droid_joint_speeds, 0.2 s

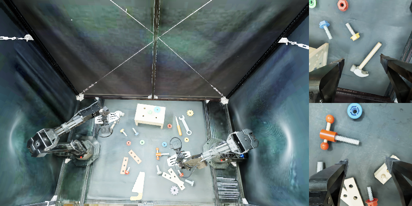R joints 20 -3 34 -27 59 106, -35 -150 85, 35 17 -92, 34 -94 -5, 59. L joints 42 -21 31 -10 78 123, 148 259 176, -10 -15 -98, -18 97 -13, 59. Camera -209 10 1240, 44 -2 -90, 1 -100 3

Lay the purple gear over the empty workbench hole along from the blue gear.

[0.26, 0.35, -0.45, 0.14, 0.35, 0.52, 0.00, 0.00, 0.00, 0.00, 0.00, 0.00, 0.00, 0.00]
